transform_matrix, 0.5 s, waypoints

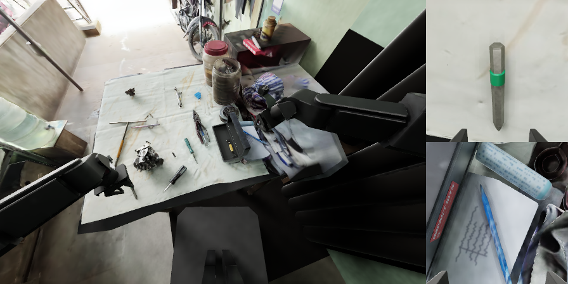R 558 -173 152, 35 24 -91, 57 -82 0, 56. L 327 357 50, -16 -12 -98, 57 -82 0, 35. Base. Camera 220 25 580, 50 0 -87, -1 -100 -1
right matrix: 0.744 0.571 0.347 0.558 0.517 -0.821 0.241 -0.173 0.423 0.000 -0.906 0.152; gripper: 0.056
left matrix: 0.806 0.570 -0.159 0.327 0.558 -0.821 -0.116 0.357 -0.197 0.005 -0.980 0.050; gripper: 0.035
base: 0.000 0.000 0.000

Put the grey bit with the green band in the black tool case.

right matrix: 0.744 0.572 0.346 0.558 0.518 -0.820 0.243 -0.173 0.423 -0.001 -0.906 0.152; gripper: 0.058
left matrix: 0.794 0.587 -0.162 0.328 0.574 -0.810 -0.120 0.359 -0.201 0.003 -0.979 0.015; gripper: 0.036
